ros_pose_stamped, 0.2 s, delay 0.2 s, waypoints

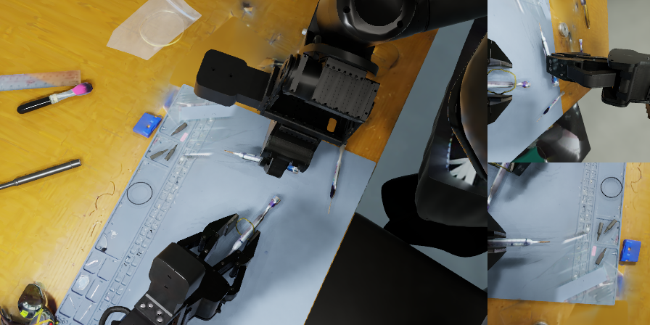R 313 -90 42, 18 14 -97, 29 -95 -8, 9. L 293 11 27, -8 -93 -35, -100 9 0, 28. Camera 155 207 961, 19 -28 -94, -83 -56 0
right_pose: {position: {x: 0.3125, y: -0.0899, z: 0.0420}, orientation: {x: -0.983, y: -0.141, z: -0.102, w: 0.056}}
right_gripper: {position: 0.0088}
left_pose: {position: {x: 0.2926, y: 0.0112, z: 0.0271}, orientation: {x: 0.555, y: -0.604, z: 0.384, w: 0.423}}
left_gripper: {position: 0.0277}

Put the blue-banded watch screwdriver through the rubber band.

right_pose: {position: {x: 0.3022, y: -0.0903, z: 0.0442}, orientation: {x: -0.899, y: -0.425, z: -0.091, w: 0.063}}
right_gripper: {position: 0.0000}
left_pose: {position: {x: 0.2925, y: 0.0107, z: 0.0273}, orientation: {x: 0.553, y: -0.605, z: 0.386, w: 0.424}}
left_gripper: {position: 0.0172}
